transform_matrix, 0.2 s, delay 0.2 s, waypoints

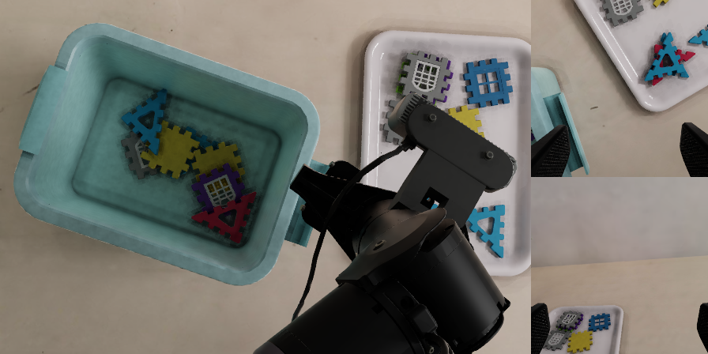R 188 -281 225, 99 11 -12, 9 -99 -12, 100. L 261 -30 165, 15 -11 -98, -52 -85 2, 75. Camera 264 103 729, 5 -6 -100, 3 -100 7
right matrix: 0.129 0.093 0.987 0.188 -0.104 -0.989 0.106 -0.281 0.986 -0.116 -0.118 0.225; gripper: 0.100
left matrix: 0.842 -0.519 0.146 0.261 -0.507 -0.855 -0.111 -0.030 0.183 0.019 -0.983 0.165; gripper: 0.075

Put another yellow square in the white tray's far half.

right matrix: 0.128 0.092 0.987 0.188 -0.103 -0.989 0.106 -0.282 0.986 -0.115 -0.117 0.225
left matrix: 0.834 -0.533 0.141 0.279 -0.526 -0.846 -0.083 0.030 0.163 -0.005 -0.987 0.175; gripper: 0.076
